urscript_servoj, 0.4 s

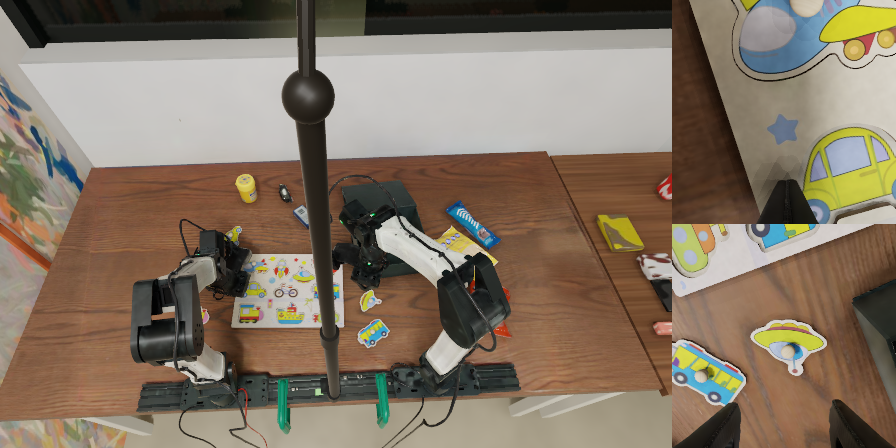R joints 32 91 68 -67 -3 -37, 230 -98 118, -2 5 -100, 93 -36 -4, 39. L joints 5 87 38 -27 11 21, 273 241 20, 26 -16 -95, -32 -95 8, 0. Camera -199 1 997, 56 -3 -82, -5 -100 0
servoj([0.5501, 1.5800, 1.1832, -1.1658, -0.0529, -0.6523]) # right
rq_move(144) # right
servoj([0.0874, 1.5235, 0.6654, -0.4647, 0.1854, 0.3669]) # left
rq_move(255) # left

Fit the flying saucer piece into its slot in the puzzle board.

servoj([0.5245, 1.5689, 0.9964, -0.9842, -0.0163, -0.4054]) # right
rq_move(142) # right
servoj([0.0864, 1.5342, 0.6520, -0.4763, 0.1801, 0.3671]) # left
